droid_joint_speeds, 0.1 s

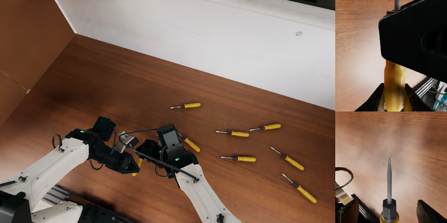R joints 44 112 69 -15 -33 53, 261 137 87, -5 70 -71, -1 -71 -70, 57. L joints 5 83 39 -51 44 6, 197 145 85, -1 -70 -71, 1 -71 70, 17. Camera 164 3 771, 38 15 -91, 36 -93 0

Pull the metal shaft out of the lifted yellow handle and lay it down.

[0.00, 0.00, 0.00, 0.00, 0.00, 0.00, 0.40, 0.00, 0.00, 0.00, 0.00, 0.00, 0.00, 1.00]
